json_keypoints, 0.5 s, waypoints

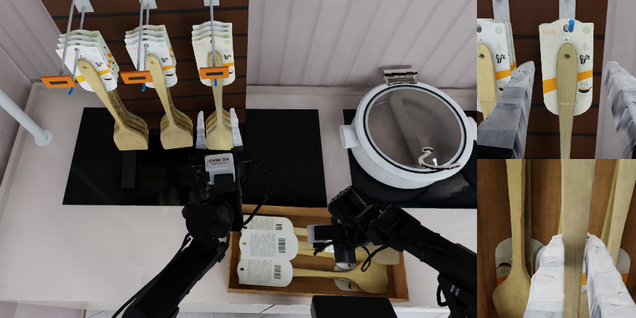R 262 -54 120, -2 33 -94, 100 2 -1, 16. L 402 211 498, 91 13 40, 14 -99 0, 49. Camera 72 161 1042, 42 2 -91, 3 -100 0
{"right": {"points": [264.0, -94.0, 233.0, 243.8, -54.7, 120.0, 280.1, -54.0, 119.6]}, "left": {"points": [293.1, 195.3, 450.1, 406.7, 176.6, 498.4, 397.2, 245.0, 498.1]}}

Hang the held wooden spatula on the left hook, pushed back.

{"right": {"points": [264.5, -93.7, 237.6, 252.9, -53.9, 124.5, 272.9, -53.5, 124.4]}, "left": {"points": [282.5, 193.0, 452.9, 396.6, 172.8, 499.5, 387.7, 241.7, 499.4]}}
